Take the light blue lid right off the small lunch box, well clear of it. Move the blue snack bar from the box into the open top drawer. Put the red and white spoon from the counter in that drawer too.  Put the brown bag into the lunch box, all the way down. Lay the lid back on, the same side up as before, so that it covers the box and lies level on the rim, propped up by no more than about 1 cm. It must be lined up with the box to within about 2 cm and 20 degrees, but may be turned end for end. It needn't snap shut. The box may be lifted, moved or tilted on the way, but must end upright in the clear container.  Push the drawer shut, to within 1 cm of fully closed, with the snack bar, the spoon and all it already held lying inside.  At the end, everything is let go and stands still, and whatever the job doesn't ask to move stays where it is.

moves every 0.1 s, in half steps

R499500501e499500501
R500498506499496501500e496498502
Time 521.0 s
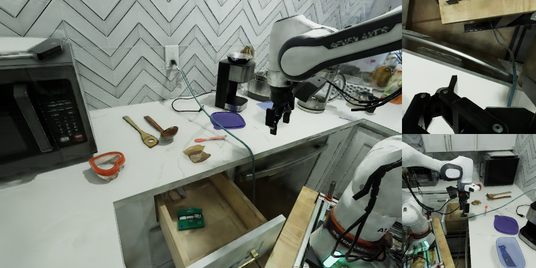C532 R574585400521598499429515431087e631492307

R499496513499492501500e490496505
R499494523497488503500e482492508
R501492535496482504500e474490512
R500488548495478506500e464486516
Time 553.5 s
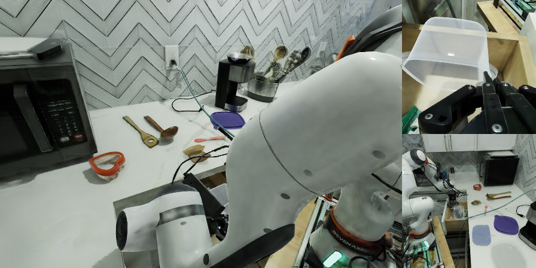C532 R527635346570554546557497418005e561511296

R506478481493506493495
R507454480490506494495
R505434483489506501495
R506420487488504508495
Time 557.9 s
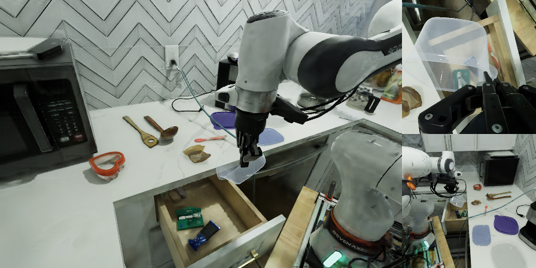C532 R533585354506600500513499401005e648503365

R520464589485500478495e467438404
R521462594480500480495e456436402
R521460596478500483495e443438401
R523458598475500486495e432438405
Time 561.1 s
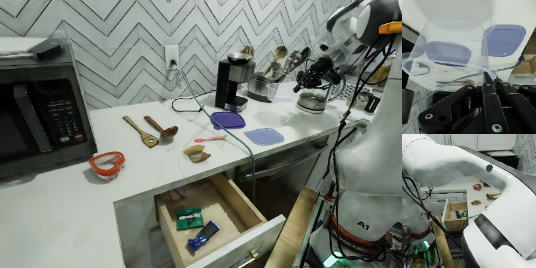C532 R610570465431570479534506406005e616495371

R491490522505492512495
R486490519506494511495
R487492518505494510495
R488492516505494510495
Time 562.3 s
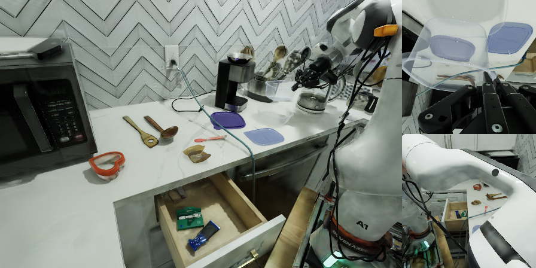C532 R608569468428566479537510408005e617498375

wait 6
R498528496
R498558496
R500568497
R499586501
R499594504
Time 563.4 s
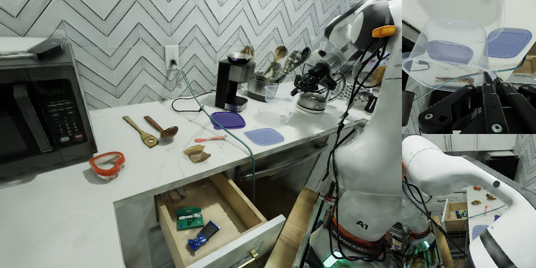C532 R609576467428565478537509407005e617499376

R498592506
R496588504
R496582504
R496578504
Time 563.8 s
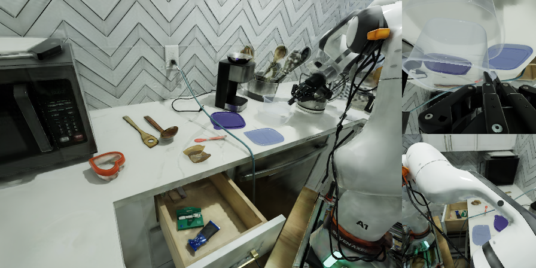C532 R609587467428565477537509407005e617501379

R495568506
R495560506
R495550506
R495544506
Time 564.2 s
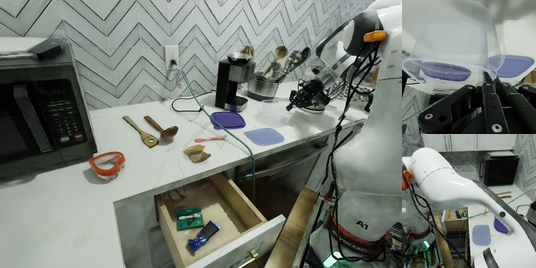C532 R609594467428565477537509407005e617502381

R496532504
R496524504
R496520504
R498518506
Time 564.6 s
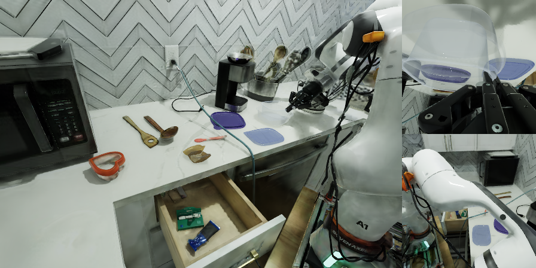C532 R609596467428565478537509407005e617503381

R496518504505500497523
R495514503504500498523
R496510502501500499521
R497504500501500499512
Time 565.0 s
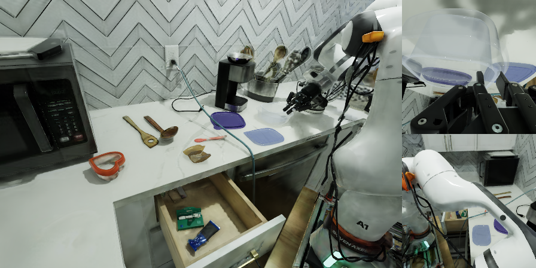C532 R608598467428566479537510408026e617503381

hold
hold
R504498498
R503498497
hold
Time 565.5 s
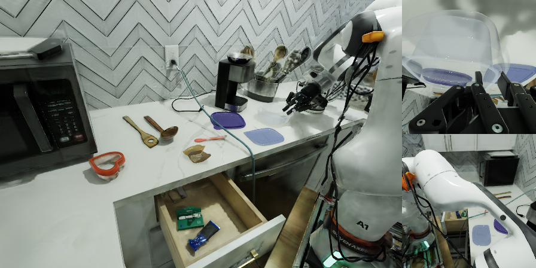C532 R608598467428567479537511408027e617503381

hold
hold
hold
R498462493500500500512
R496426489500500500512
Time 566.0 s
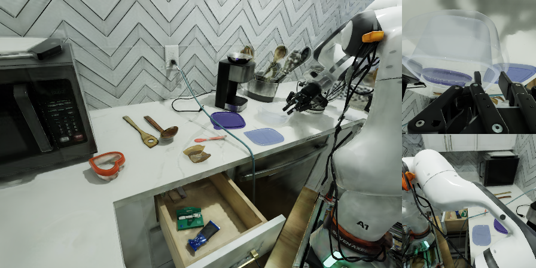C532 R608597468428567480537511408035e617502380

R494398465499500501509
R489384443
R492414445
R496452454493500496500
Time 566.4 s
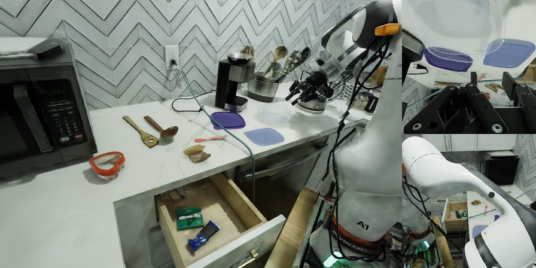C532 R607582464427566482536515408040e616497373

R499484467491500495500
R500502476491498495500
R503508484491498495500
R505506488491498495500
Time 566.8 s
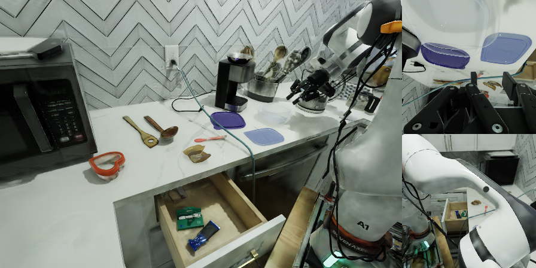C532 R606581461427566481536513408040e616495370

R504502493493500496500
R503498497
hold
hold
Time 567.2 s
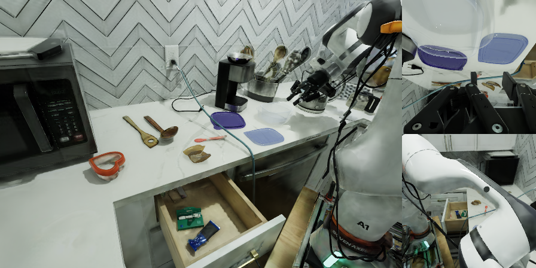C532 R607582460428566479536510407040e616495370

R501496501
R502496504
R502498504
R502498504
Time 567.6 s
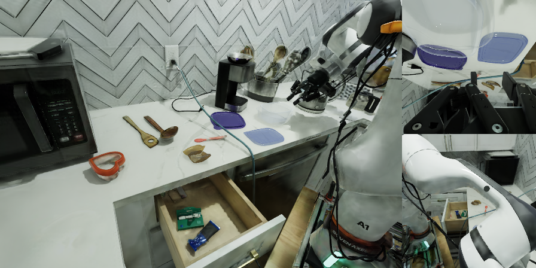C532 R607581460428566479536510407040e616495370

R503500503
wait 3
R497504500e499502501
R483508498495500493500e494500500
R463516494489498488500e486496495
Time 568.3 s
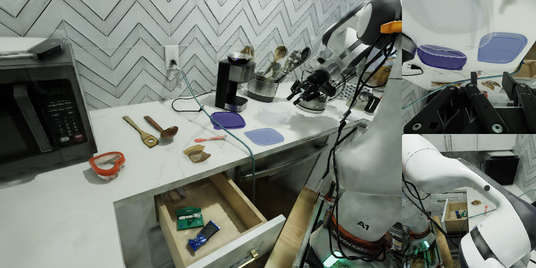C532 R606581460429567478537508407040e615495370

R434522487486498480500e475492489
R408530483484496470500e466488481
R388536476483498461500e457482470
R373538465484500454500e453478456
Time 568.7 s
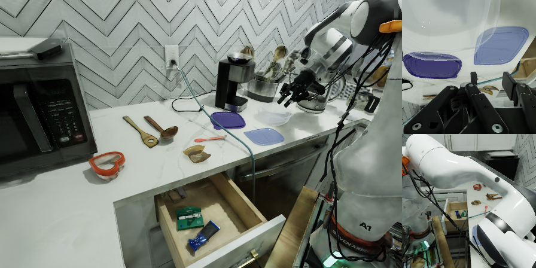C532 R594585458440573468539492408040e611495370

R363536453488500450500e454472443
R359534442494502447500e456470432
R357532435501504445500e460468424
R358528428509504444500e467468417
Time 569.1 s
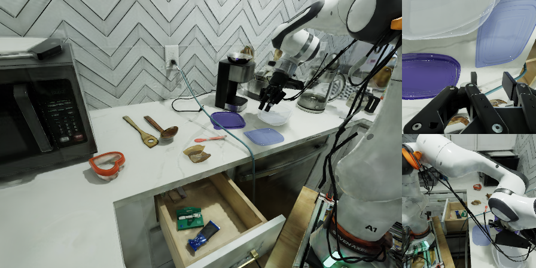C532 R572591452463585462536476410040e603492365

R358524422515504447500e475468414
R359518418524504452500e482470412
R363514416530504457500e492472413
R369508413535504467500e500474412
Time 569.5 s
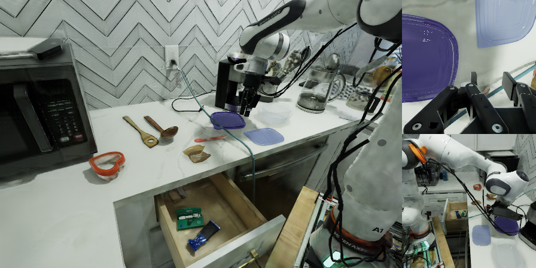C532 R549593442488595470529475408040e598490356

R376502411537504474500e508476416
R387498413539504481500e514480421
R400496417538502488500e518482428
R414494422535502494500e523484435
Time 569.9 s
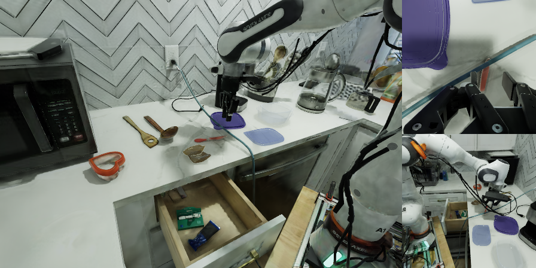C532 R529592430500599487526488404040e597487347

R431496431530500497500e523488443
R450496442524500500500e524490455
R471498458517500502500e521492465
R488502474512500505500e520494475
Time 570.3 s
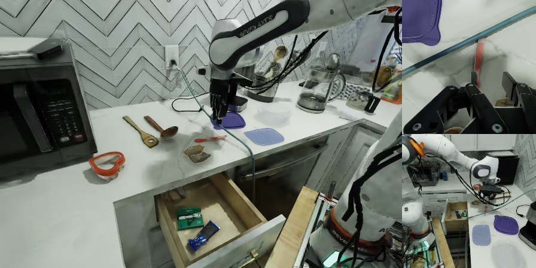C532 R520591423502600497527496404040e597486343

R500504484507500504500
R505506488507500504500
R505506491506500502500
R504504490504500504500
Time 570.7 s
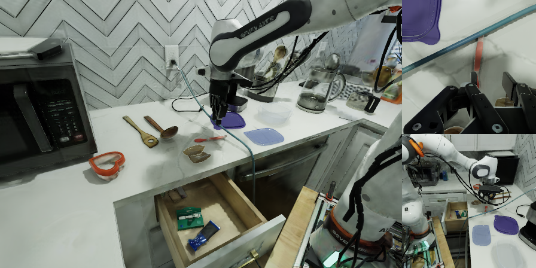C532 R520591423502600498526498404040e598486342

R504504490504500504500
R504502490
R504500490
R502500494
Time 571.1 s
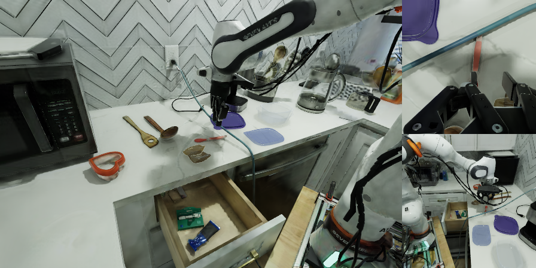C532 R520592421500600500527500404040e599486341

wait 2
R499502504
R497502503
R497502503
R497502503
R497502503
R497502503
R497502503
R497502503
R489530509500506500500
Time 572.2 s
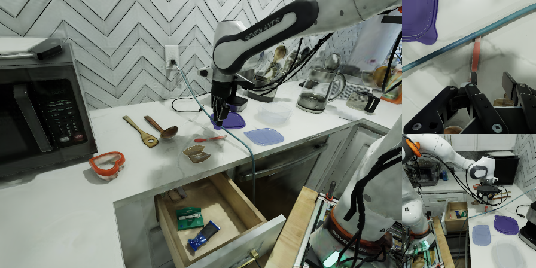C532 R520592421500600500526500403040e600486341

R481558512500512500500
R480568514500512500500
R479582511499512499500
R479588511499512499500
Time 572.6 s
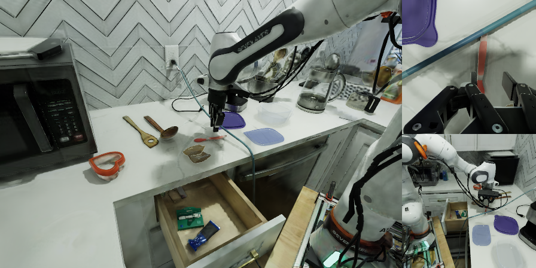C532 R518601423500600500521500402040e595487345

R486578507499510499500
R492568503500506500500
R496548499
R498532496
